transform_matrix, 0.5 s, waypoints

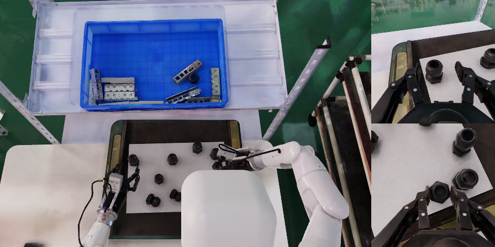R 485 -107 106, 17 50 -85, 94 -33 0, 35. L 483 252 127, 91 -22 -34, -24 -97 0, 61. Camera 69 30 1441, 41 0 -91, 0 -100 0
right matrix: 0.284 0.943 0.175 0.485 0.802 -0.333 0.496 -0.107 0.526 -0.001 -0.851 0.106; gripper: 0.035
left matrix: 0.329 -0.236 0.914 0.483 -0.082 -0.972 -0.222 0.252 0.941 -0.002 -0.339 0.127; gripper: 0.061

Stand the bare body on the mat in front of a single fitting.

right matrix: 0.286 0.942 0.175 0.485 0.800 -0.335 0.498 -0.105 0.528 -0.003 -0.849 0.097; gripper: 0.000
left matrix: 0.324 -0.232 0.917 0.484 -0.077 -0.973 -0.219 0.253 0.943 0.000 -0.333 0.111; gripper: 0.062
